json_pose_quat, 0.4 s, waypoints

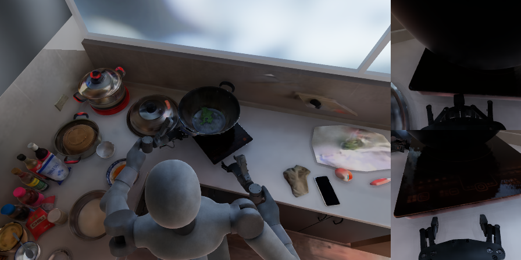R 368 -264 28, 88 29 -37, 31 -95 0, 70. L 587 -36 43, 45 -84 -32, -85 -51 15, 0. Camera -155 -46 1235, 53 -4 -85, -11 -99 -3
{"right": {"position": [0.368, -0.264, 0.028], "rotation": [0.087, -0.818, -0.133, -0.552], "gripper": 0.070}, "left": {"position": [0.587, -0.036, 0.043], "rotation": [0.337, 0.726, -0.361, 0.477], "gripper": 0.000}}

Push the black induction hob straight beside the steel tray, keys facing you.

{"right": {"rotation": [0.088, -0.820, -0.133, -0.550]}, "left": {"position": [0.596, -0.041, 0.039], "rotation": [0.336, 0.731, -0.362, 0.471]}}
